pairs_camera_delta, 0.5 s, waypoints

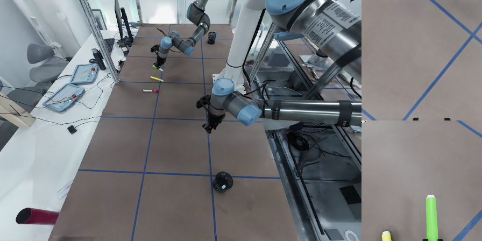R -202 -478 1373, -32 29 90, 68 -59 43, 14. L 166 47 815, 3 56 83, 79 -52 33, 34. Camera 923, 0 -58 -82

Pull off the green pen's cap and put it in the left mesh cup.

R: position x=+84 y=-42 z=-157 rotation rx=-11.6 ry=+11.5 rz=+0.3 grip=-14 | L: position x=-36 y=-222 z=+10 rotation rx=+13.2 ry=-5.6 rz=+7.9 grip=+1
